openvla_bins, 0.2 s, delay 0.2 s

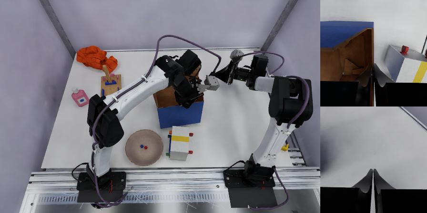R 276 -160 949, -88 -28 38, 44 -78 44, 0. L 114 -5 777, 54 44 72, 13 80 -58, 3. Camera 855, -2 -50 -86

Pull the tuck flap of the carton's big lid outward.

125 130 105 135 128 118 0 130 134 130 130 127 137 0
